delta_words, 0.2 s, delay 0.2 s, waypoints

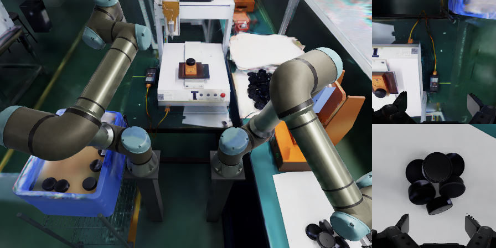R 626 870 220, 8 98 19, -31 -16 94, 82. L -269 563 941, -1 88 47, -100 -2 1, 88. Camera 998, 0 76 64, 100 -1 0

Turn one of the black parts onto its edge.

R right 2 down 18 away 12 tipaway 3 ccw 23 tipright 8 open 1
